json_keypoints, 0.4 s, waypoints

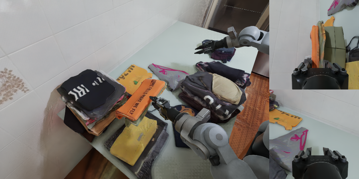R 575 -382 179, 78 25 -58, 45 -86 23, 36. L 485 193 220, 93 -18 -33, -35 -8 -93, 34. Camera 247 535 755, 48 -46 -75, -70 -72 0
{"right": {"points": [481.6, -412.0, 248.1, 562.2, -357.8, 172.3, 587.4, -406.3, 185.3]}, "left": {"points": [374.1, 214.0, 260.0, 476.0, 190.4, 195.2, 494.7, 194.7, 245.5]}}

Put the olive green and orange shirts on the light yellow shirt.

{"right": {"points": [519.6, -239.8, 233.8, 599.8, -196.6, 151.0, 630.3, -231.7, 180.6]}, "left": {"points": [378.2, 337.9, 231.1, 485.7, 315.6, 181.8, 492.7, 317.0, 200.5]}}
